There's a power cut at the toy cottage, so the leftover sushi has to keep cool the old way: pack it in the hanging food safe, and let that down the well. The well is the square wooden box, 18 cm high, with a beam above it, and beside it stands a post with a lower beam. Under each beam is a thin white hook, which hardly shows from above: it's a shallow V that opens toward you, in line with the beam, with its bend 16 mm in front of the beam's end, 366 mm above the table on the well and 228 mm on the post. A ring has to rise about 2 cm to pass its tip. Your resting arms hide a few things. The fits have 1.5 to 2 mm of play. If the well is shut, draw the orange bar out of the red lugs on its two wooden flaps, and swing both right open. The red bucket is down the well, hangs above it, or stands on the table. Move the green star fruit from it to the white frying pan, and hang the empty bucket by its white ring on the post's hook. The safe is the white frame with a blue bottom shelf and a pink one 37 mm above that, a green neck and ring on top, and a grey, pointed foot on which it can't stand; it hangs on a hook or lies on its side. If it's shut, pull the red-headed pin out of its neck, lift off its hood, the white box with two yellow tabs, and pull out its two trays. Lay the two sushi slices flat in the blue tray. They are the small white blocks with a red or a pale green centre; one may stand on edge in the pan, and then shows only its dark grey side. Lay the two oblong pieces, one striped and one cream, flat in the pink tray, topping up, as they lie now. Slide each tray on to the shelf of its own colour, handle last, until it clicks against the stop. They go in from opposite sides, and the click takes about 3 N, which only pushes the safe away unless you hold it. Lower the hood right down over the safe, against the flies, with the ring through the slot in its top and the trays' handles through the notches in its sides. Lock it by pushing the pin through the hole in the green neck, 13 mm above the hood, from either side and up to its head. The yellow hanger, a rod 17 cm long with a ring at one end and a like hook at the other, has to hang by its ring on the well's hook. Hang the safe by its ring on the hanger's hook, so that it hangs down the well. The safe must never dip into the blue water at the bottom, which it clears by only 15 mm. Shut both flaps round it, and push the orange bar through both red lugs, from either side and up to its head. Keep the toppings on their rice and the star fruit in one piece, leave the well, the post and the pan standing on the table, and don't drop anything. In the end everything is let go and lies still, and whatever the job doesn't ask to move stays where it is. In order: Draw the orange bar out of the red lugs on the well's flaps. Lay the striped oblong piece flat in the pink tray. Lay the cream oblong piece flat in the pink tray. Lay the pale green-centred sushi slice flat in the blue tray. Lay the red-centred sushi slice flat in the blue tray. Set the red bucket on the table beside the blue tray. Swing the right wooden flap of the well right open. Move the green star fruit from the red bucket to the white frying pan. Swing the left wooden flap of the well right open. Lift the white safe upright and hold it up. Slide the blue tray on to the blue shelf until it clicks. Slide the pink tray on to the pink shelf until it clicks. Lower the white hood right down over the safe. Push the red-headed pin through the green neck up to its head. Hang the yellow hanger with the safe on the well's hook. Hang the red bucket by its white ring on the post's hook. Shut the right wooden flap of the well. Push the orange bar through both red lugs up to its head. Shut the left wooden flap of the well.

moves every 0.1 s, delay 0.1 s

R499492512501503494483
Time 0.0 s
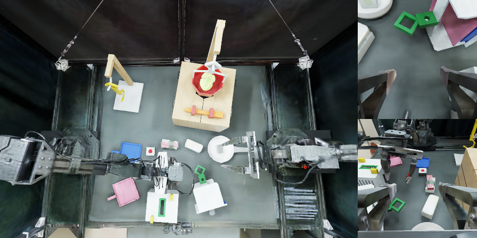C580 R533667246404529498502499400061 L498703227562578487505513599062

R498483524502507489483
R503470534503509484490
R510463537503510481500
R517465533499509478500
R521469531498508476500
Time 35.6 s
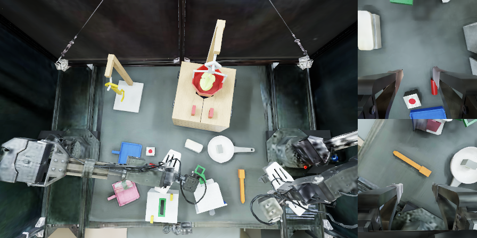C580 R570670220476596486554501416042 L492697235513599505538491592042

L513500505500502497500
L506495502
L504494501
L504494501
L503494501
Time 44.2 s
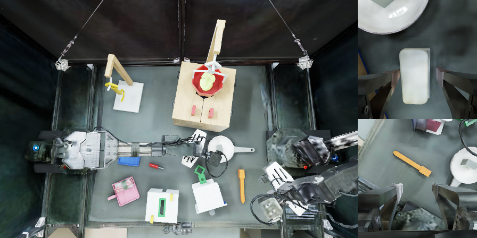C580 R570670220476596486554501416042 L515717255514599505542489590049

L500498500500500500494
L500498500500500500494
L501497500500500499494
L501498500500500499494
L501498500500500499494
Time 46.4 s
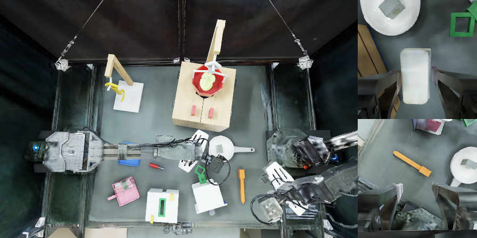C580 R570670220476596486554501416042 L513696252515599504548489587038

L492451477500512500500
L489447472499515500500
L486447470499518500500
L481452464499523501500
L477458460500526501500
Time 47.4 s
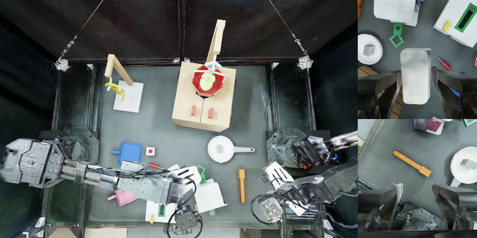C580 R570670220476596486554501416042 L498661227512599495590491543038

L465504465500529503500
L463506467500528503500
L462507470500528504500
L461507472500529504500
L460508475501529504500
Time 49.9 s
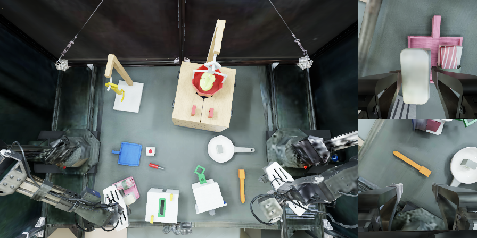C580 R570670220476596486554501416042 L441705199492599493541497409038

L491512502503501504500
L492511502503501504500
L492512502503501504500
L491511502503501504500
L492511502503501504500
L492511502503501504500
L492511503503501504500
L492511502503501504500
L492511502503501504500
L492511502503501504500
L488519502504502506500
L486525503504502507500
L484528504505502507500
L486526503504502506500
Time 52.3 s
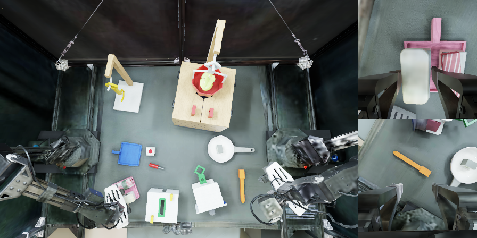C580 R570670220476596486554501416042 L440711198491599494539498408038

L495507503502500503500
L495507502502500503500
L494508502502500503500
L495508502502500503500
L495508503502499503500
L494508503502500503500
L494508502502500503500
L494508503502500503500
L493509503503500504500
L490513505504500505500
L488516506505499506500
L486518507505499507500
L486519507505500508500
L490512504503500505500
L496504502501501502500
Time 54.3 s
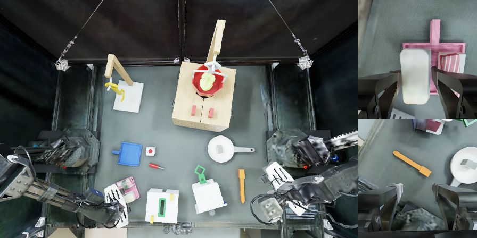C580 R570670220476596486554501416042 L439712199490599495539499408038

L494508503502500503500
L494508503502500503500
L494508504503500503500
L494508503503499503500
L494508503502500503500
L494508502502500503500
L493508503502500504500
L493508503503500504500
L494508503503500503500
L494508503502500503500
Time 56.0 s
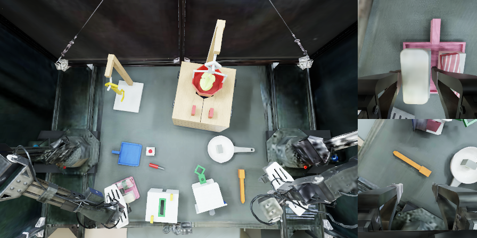C580 R570670220476596486554501416042 L439712199490599495540499408038

L489515505505501507500
L492512504503500505500
L495506502502500502500
L497506501
L495506502
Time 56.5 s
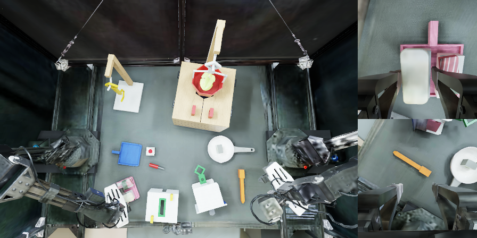C580 R570670220476596486554501416042 L438713199488599496539501408038

L494508502502500503500
L494507502502500503500
L494508502502500503500
L494508502502500503500
L494507502502500503500
L494508503502500503500
L493508503503500504500
L493508503503500503500
L494508503502500503500
L494508502502500503500
L493508503503500504500
L494508503503501503500
L494511503502500503500
L493515503502501503500
L493517503503500504500
L491516504503500505500
L491514504503500504500
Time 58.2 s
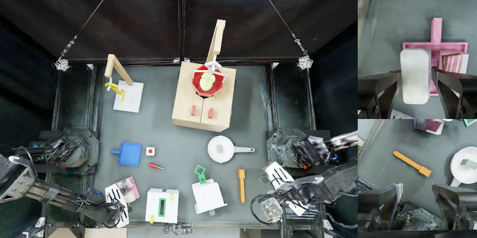C580 R570670220476596486554501416042 L439713198490599495540499408038

L492512504503500504500
L491511505503500504500
L492511505503501504500
L491511505503501504500
L492510504503500504500
L491511504503500505500
L492511504503500504500
L492510504503500504500
L492510504503500504500
L492510505503501504500
L492511504503500504500
L493510505503500504500
L492511505504500504500
L492510504503501504500
L492511504503500504500
L492511504503500504500
L493510504503500504500
L492511504503500504500
L492510504503500504500
L492510504503500504500
L492510505503500504500
L492511504503500504514
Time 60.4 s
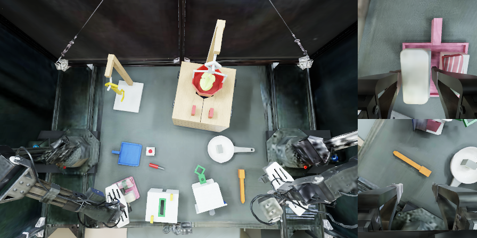C580 R570670220476596486554501416042 L439714198490599494539499408038

L492511504503500504505
L492510504503500504500
L492510504503500504500
L492510504503500504500
L492510504503500504500
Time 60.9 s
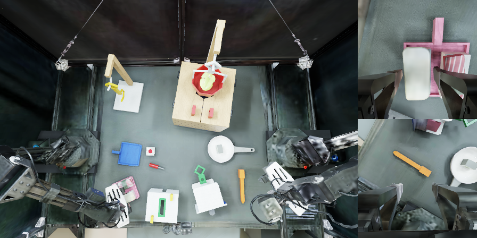C580 R570670220476596486554501416042 L439714198490599494540499408043

L492510504503500504500
L491511504503500505500
L492510504503500504500
L493503505503500504500
L494496505503501504500
L496486507503501503500
L499478508
L503472513502500500500
L505469518501500498500
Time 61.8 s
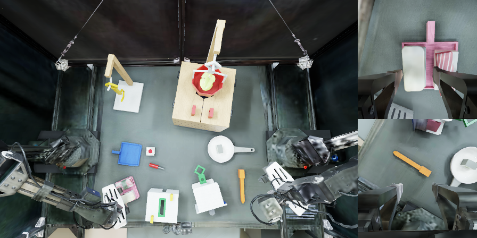C580 R570670220476596486554501416042 L439706200490599495538500408043

L512468524500501495500
L517468527500502493500
L526480524501502493500
L534490518502502493500
L535498512502502494500
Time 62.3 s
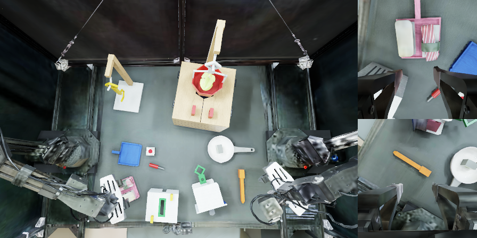C580 R570670220476596486554501416042 L446691210502600494536493407043

L537503511502501494500
L539507510502501495500
L537509509502501495500
L538510511503501495500
L539510512503502495500
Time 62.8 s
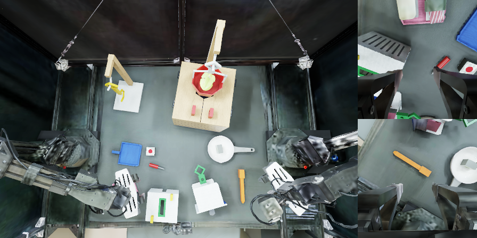C580 R570670220476596486554501416042 L462689215516599494532490406043

L537510513503502496500
L536510516504501496500
L537510516504502495500
L535510515504502496500
L535510518504502496500
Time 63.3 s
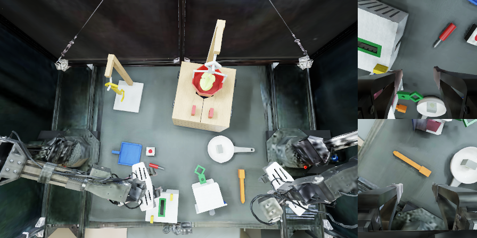C580 R570670220476596486554501416042 L477689220526597497528489405043

L536512520504502496500
L536511520504501496500
L536513521505501496500
L536514521505502496500
L537514522505503496500
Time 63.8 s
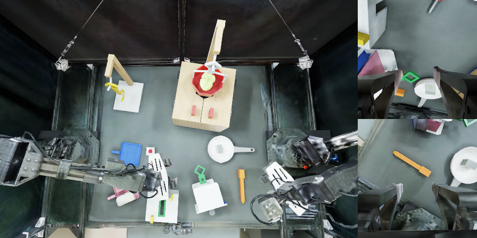C580 R570670220476596486554501416042 L494689230537593501524492403043

L526513516503501498500
L526515514503501499500
L530517515504501498500
L535519519504502497500
L525517515503501499500
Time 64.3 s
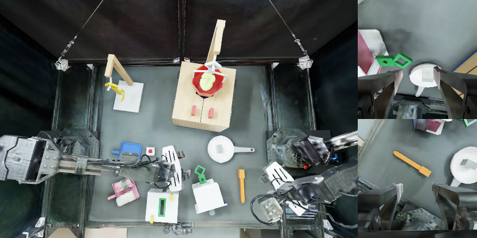C580 R570670220476596486554501416042 L507691237544590505520495402043

L526519514503501499500
L531521514504501499500
L535524515504501499500
L534525517503501499500
L530527516503501499500
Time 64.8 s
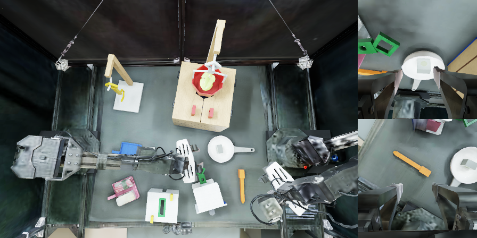C580 R570670220476596486554501416042 L520696244548587508519499402043

L525524512
L521522509502500500500
L512518506
L510516505
L509516505501501501500
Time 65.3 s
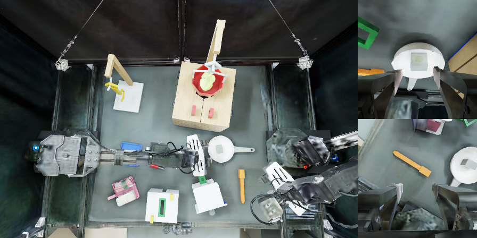C580 R570670220476596486554501416042 L529701249550586510518501402043

L509516505
L508516506501500501500
L507515505
L507515504
L506515504501500501500
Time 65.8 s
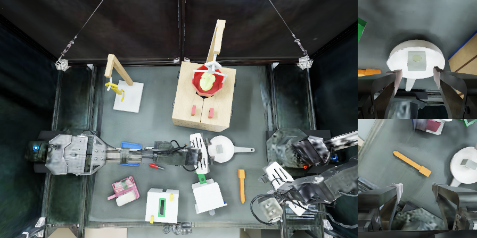C580 R570670220476596486554501416042 L532703251551585510518501402043

L506514504
L503513503
L502511502
L501510502
L500511502
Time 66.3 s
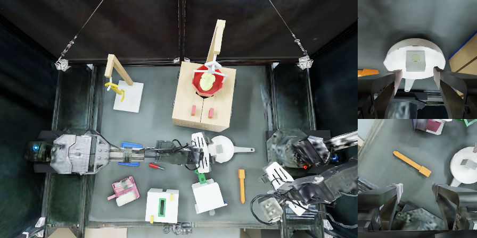C580 R570670220476596486554501416042 L534705251552585511518502402043

L500510500
L500510501
L500510501
L500510501
L500511501
L500510501
L500510501
L500511501
L500508502
L500506501
L501506500
L500506501
L501506501
L500506501
L500506501
L500505501
L500506501
L500506501
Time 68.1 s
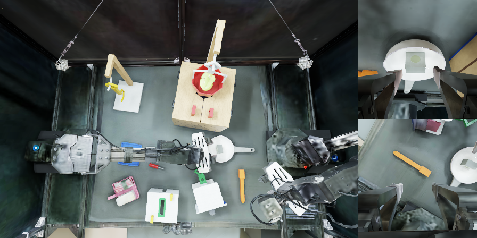C580 R570670220476596486554501416042 L534706252551585511518502402043

L500505501
L500503501
hold
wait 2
L507506498500499499509
L513508496499498498509
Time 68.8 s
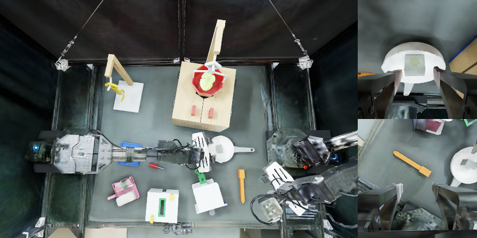C580 R570670220476596486554501416042 L534707252551585511518502402045

L512507495499498497505
L509508497
L508509499
L507509499
L505506498
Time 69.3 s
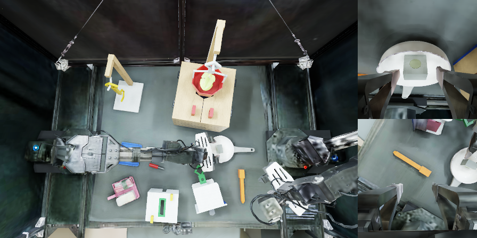C580 R570670220476596486554501416042 L538711252552584512520502402051

L505503499
L505505498
L505505499
L505506501
L504503500
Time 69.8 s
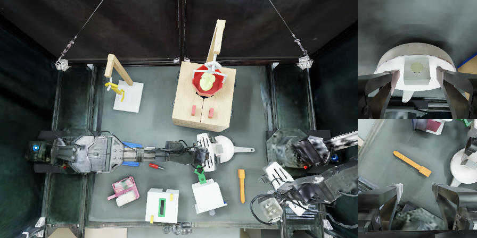C580 R570670220476596486554501416042 L540714252552584512519502402051

L502501500
L502498499
L501498499
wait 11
L500500499500500500495
L500500499500500500495
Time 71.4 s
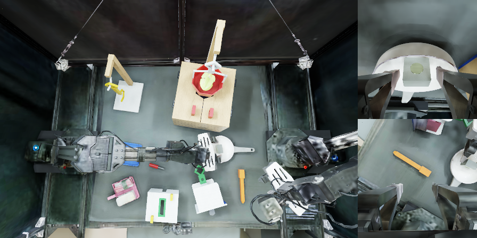C580 R570670220476596486554501416042 L541715252553584512520501402050

L500500499500501501493
L500500499500500501493
L500500501500500500493
L501500500500500500493
L501499500500500499493
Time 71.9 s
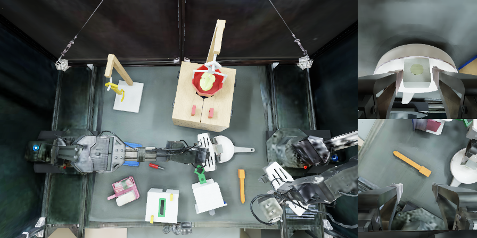C580 R570670220476596486554501416042 L541715252552585511519501402039

L501498500500500500493
L501500500500500500495
L501500500500500500495
L500500501500500500506
hold
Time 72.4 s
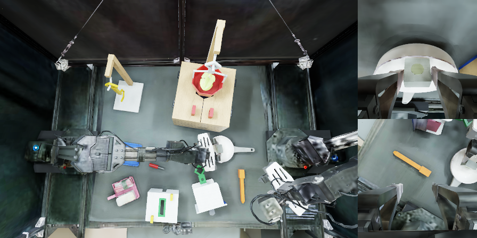C580 R570670220476596486554501416042 L541715252552584511519501402037

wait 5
L502483500
L502468499500500498500
L498458492498498499500
L495453485497497500500
L488457481496495503500
L483459475495495505500
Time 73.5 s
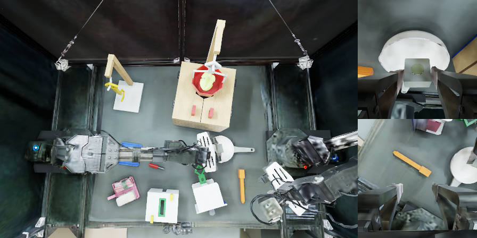C580 R570670220476596486554501416042 L539706252549586512523500403037

L475462471493494507500
L468467471493492510500
L461475475492491512500
L457481480491491513500
L455487489490490513500
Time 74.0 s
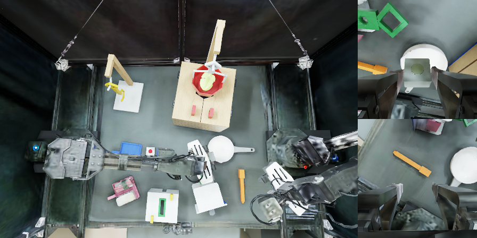C580 R570670220476596486554501416042 L526694243535593508535495406037

L453495496489488514500
L453501500489488514500
L453504503489488514500
L453505501488487513500
L452506500488487514500
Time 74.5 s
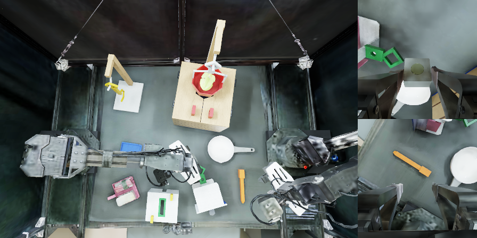C580 R570670220476596486554501416042 L507693241516599496552488415037

L450505496487488514500
L449505495487487515500
L445504492485486516500
L442502491484485517500
L439500487483484518500
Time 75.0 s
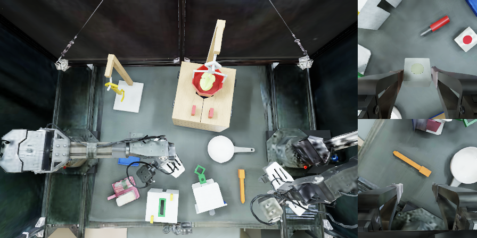C580 R570670220476596486554501416042 L488694239500598480568485428037

L438498485482484519500
L439496482482484519500
L440496481481484519500
L444498482480484519500
L447501484480484518500
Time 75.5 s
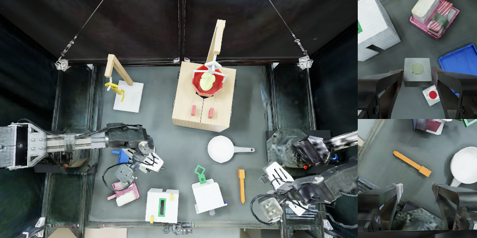C580 R570670220476596486554501416042 L461692233485586451587488453037

L453514494480484518500
L458526504480484518500
L464537513481485516500
L469542518482487514500
L476536517485488509500
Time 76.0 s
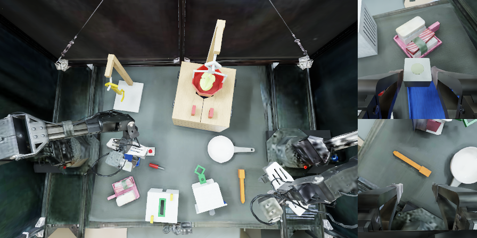C580 R570670220476596486554501416042 L445698233483568428596496474037

L482527514488490506500
L488515505492494504500
L491507499494497504500
L492503494496499504500
L493502493497500504500
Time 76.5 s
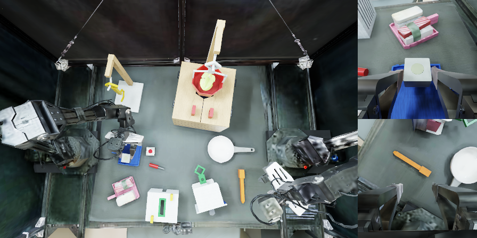C580 R570670220476596486554501416042 L440708241491557419599497487037

L493502494497500504500
L494501493497500503500
L494501494497500503500
L493501494496500504500
L494501494497500504500
L494501494497500503500
L494501494497501503500
L493501494497500504500
L493501494496500504500
L492509490495501505500
L490515487494502506500
L490515487494501506500
L491514488495501505500
L492512489496501505500
